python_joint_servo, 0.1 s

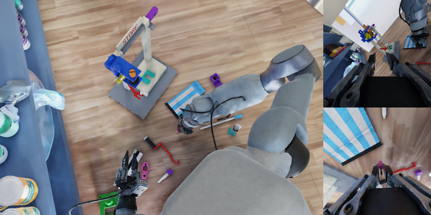R joints -38 31 -54 98 -141 34 1, 262 -219 45, 14 23 -96, -85 53 0, 12. L joints 98 -44 -4 -122 29 -8 -3, 291 17 339, 65 -72 -23, -64 -37 -68, 30. Camera 116 44 1433, 19 -20 -96, -72 -69 0
right.servo_j([-0.656, 0.548, -0.939, 1.708, -2.466, 0.590, 0.014])
right.gripper.move(0.012)
left.servo_j([1.718, -0.765, -0.077, -2.133, 0.512, -0.147, -0.052])
left.gripper.move(0.030)

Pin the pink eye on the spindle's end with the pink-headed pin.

right.servo_j([-0.624, 0.435, -0.973, 1.754, -2.423, 0.427, 0.101])
right.gripper.move(0.000)
left.servo_j([1.713, -0.791, -0.073, -2.155, 0.610, -0.178, -0.136])
left.gripper.move(0.029)
